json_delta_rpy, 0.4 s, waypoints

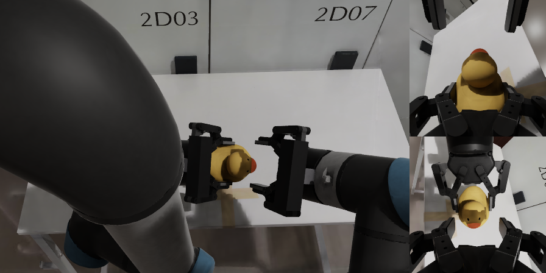R 428 -49 154, 56 49 -67, 81 -15 57, 64. L 473 4 90, 36 -68 -64, -82 10 -56, 64. Camera 61 59 769, 57 -2 -82, -4 -100 0

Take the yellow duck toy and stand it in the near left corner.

{"right": {"position": {"x": -17.0, "y": -75.1, "z": 58.8}, "grip": 1.00}, "left": {"position": {"x": -11.2, "y": -3.4, "z": -9.8}, "rotation": {"roll": -14.9, "pitch": 27.5, "yaw": 21.1}, "grip": 0.28}}
